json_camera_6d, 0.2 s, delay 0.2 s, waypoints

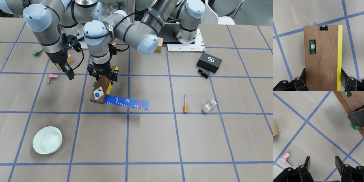R -320 -81 786, -4 50 86, 66 67 -35, 59. L -155 -47 833, -5 51 86, 97 23 -8, 71. Camera 803, 5 -51 -86
{"right": {"position": [-0.320, -0.081, 0.786], "rotation": [0.753, -0.551, 0.360, 0.657, 0.666, -0.354], "gripper": 0.059}, "left": {"position": [-0.155, -0.047, 0.833], "rotation": [0.235, -0.829, 0.508, 0.971, 0.227, -0.080], "gripper": 0.071}}

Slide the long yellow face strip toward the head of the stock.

{"right": {"position": [-0.320, -0.081, 0.785], "rotation": [0.753, -0.550, 0.362, 0.656, 0.666, -0.355], "gripper": 0.059}, "left": {"position": [-0.126, -0.094, 0.943], "rotation": [-0.012, -0.859, 0.512, 0.999, 0.005, 0.033], "gripper": 0.030}}
